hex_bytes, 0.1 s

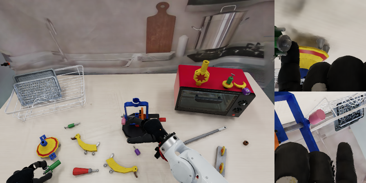R -46 556 301, -96 28 -11, 14 10 -99, 52, tips -23 -121 197, -14 -193 196, -4 -127 90, 6 -125 86, 10 -127 69. L -385 648 187, 37 82 43, -77 1 64, 21, tips -22 142 189, -18 167 180, -11 134 94, -1 132 79, 10 126 67. Camera 697, -2 72 69, 100 3 0

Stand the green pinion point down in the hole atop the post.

7EF8047CC7FF7FD8186638008008008008008008008008008008008008008008007D17E87DA81280B815FFF800800800800800800800800800800800800800800800
